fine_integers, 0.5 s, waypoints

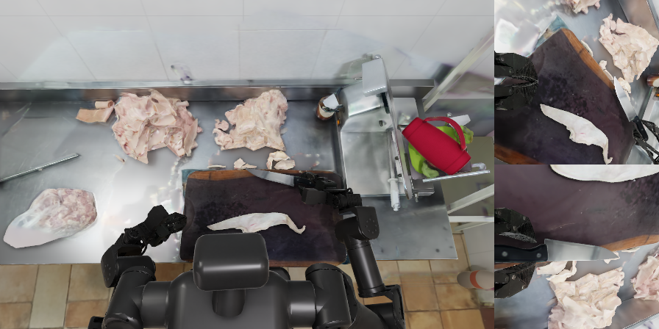R 417 -257 95, 50 44 -75, 86 -14 49, 32. L 269 176 138, 43 -52 -74, -77 -64 0, 0. Camera 28 -32 1343, 35 -1 -94, -1 -100 1
41674,-25677,9492,20616,20363,11007,3156,26901,17650,13802,24262,-11319,9295,0

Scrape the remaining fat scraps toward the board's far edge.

37187,-23903,7528,26459,20938,9134,0,26907,17646,13810,24278,-11310,9284,0
